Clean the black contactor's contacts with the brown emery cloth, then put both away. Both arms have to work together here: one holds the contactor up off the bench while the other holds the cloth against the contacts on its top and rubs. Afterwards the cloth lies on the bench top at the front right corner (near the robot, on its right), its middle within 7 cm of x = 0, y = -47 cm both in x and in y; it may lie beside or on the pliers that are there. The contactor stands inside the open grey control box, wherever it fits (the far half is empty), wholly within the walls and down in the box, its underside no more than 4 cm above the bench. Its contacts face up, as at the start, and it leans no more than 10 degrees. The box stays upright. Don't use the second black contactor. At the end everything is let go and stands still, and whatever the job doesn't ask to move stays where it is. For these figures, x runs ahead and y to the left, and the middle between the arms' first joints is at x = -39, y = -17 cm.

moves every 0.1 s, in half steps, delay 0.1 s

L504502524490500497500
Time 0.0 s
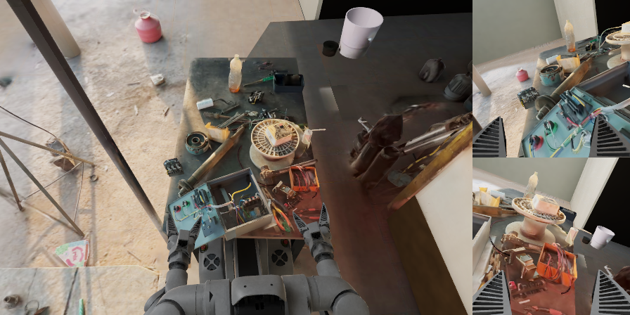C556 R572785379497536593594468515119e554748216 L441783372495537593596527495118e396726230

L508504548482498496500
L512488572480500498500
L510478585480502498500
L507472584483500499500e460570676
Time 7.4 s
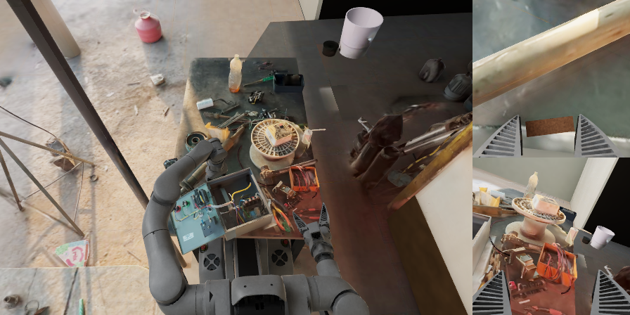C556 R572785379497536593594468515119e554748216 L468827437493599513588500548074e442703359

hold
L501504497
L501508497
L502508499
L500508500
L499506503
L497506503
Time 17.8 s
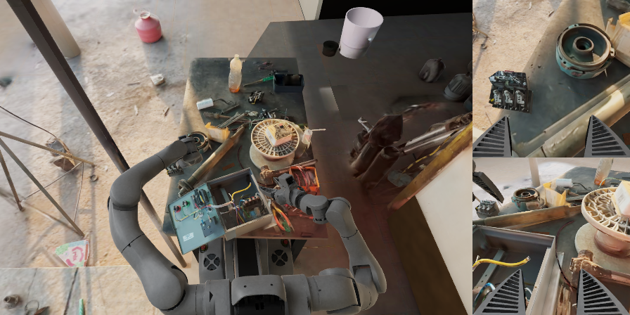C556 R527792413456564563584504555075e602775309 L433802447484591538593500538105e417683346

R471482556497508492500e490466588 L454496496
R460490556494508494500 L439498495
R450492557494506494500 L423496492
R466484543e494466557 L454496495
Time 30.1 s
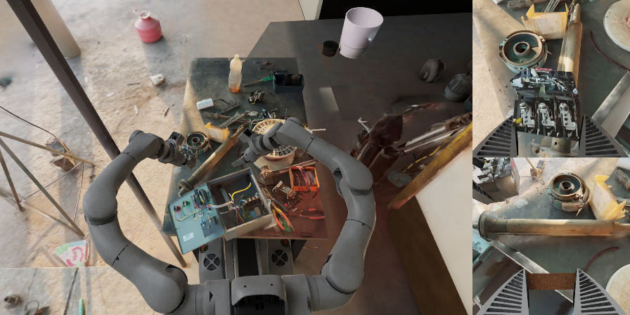C556 R499780436451584522552508585065e592709361 L438786439520591537588500452087e406675334

R540456461501474504500 L559510457497538499490
R533456461501474504500 L564500466500538500490
R530460463499474504500 L565496467502540499490
R513466468499474504500 L566498465502540499490
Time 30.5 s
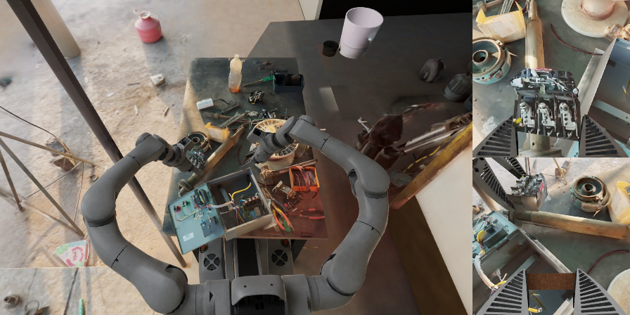C556 R505772427446583511535510593065e600704358 L450787431529591529571500430087e405674333

R499474473499474503500 L566498465500540500490
R482484479499474503500 L564498466500540500490
R469490483501472504500 L566498465500540500490e505506509
R457500485501472502500 L564500464500538500490e506508511
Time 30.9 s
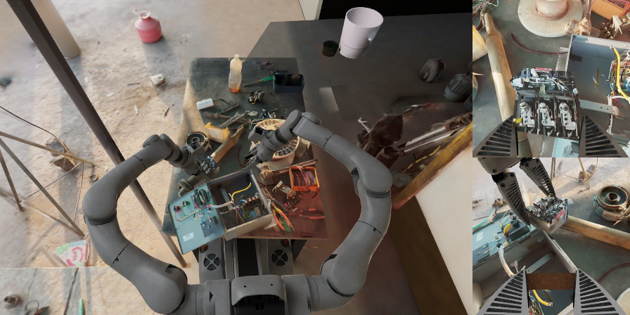C556 R502767422442581500517512598065e599701358 L462785424535591521550501413087e407673334

R454506488499476503500 L559508463497534499490
R463510491498482501500 L539508472497526499490
R475514494498486501500 L533506478500522500490
R475512494500488500500 L528506482500518500490
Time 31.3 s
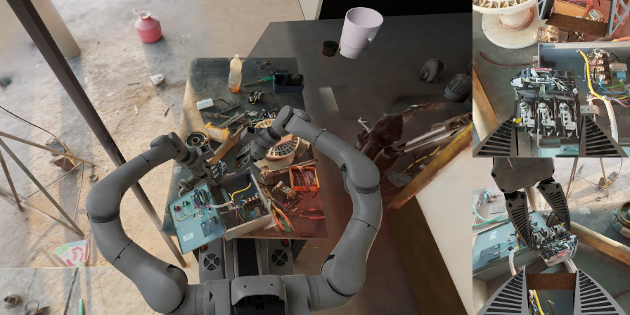C556 R494766420441580492503512599065e592702361 L471786419539591514533500406087e408673336

R479514494500488500500 L527504480498518501490
R483512493499490498500 L521506482498516501490
R488512496499492498500 L516506486500512500490
R490512497 L511506490500508500490
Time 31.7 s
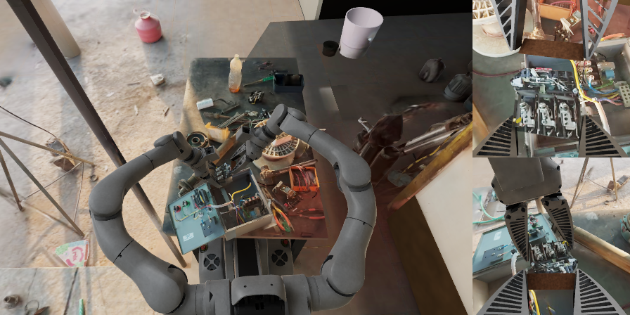C556 R490766420441580488497512599065e587702363 L476785417540591510524500403087e410673337

R493512498500496500500 L511506488498508501490
R494512496498494501500 L511506488498508501490
R494512496497494499500 L509506490498508501490
R492512496499494498500e484494503 L509506490500508500490
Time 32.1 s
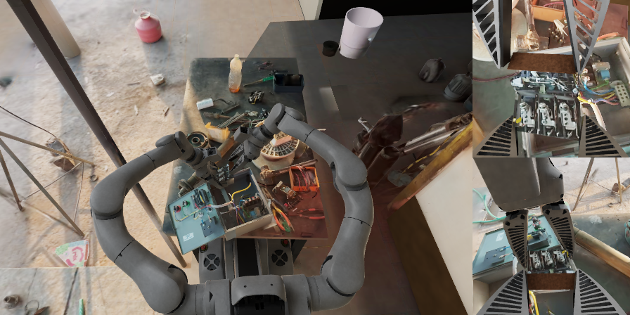C556 R488767419441579486494513599065e585703364 L478785415541591507520499402087e410673338

R492512496e488492502 L509506490501508502490
R494500500 L506506492
L504506492
R501506502 L502506493
